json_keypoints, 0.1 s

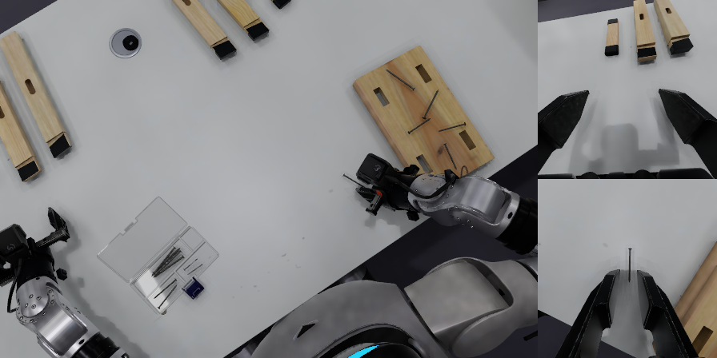R 151 -211 26, 45 19 -87, 38 -92 0, 20. L 415 278 32, 84 -1 -53, -8 -99 -10, 85. Camera 142 -9 773, 14 -10 -98, -58 -81 0
{"right": {"points": [97.7, -233.3, 130.9, 143.8, -192.1, 26.1, 159.1, -229.2, 26.0]}, "left": {"points": [313.5, 279.9, 96.7, 410.6, 226.3, 27.1, 419.1, 330.4, 37.9]}}

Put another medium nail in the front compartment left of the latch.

{"right": {"points": [98.1, -232.9, 117.0, 145.0, -194.2, 12.2, 158.4, -225.6, 12.1]}, "left": {"points": [313.5, 280.0, 96.8, 410.7, 226.4, 27.3, 419.1, 330.5, 38.1]}}
